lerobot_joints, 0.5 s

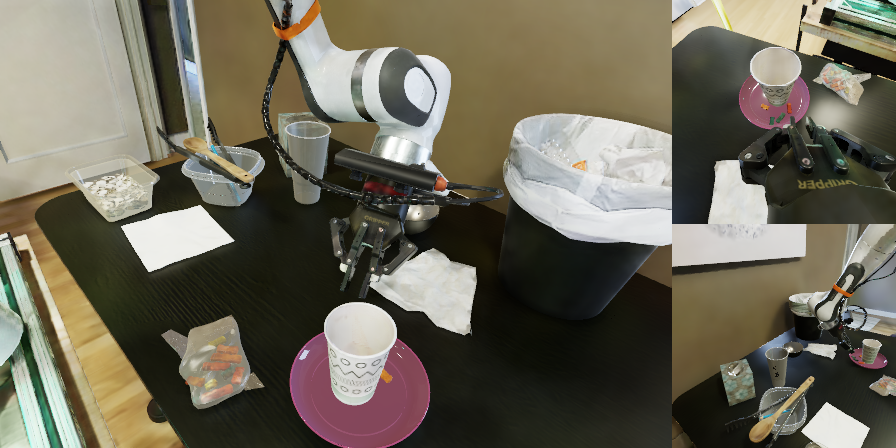R joints -7 42 -5 -105 -20 111 -23, 449 -179 89, -59 -25 -77, -41 91 2, 25. Camera 119 -489 498, 56 61 -56, 76 -65 5
{"j1.pos": -6.9, "j2.pos": 41.6, "j3.pos": -4.9, "j4.pos": -105.4, "j5.pos": -19.8, "j6.pos": 111.1, "j7.pos": -23.4, "grip.pos": 28}

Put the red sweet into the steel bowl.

{"j1.pos": -7.1, "j2.pos": 41.8, "j3.pos": -5.0, "j4.pos": -105.0, "j5.pos": -20.7, "j6.pos": 111.6, "j7.pos": -22.7, "grip.pos": 28}
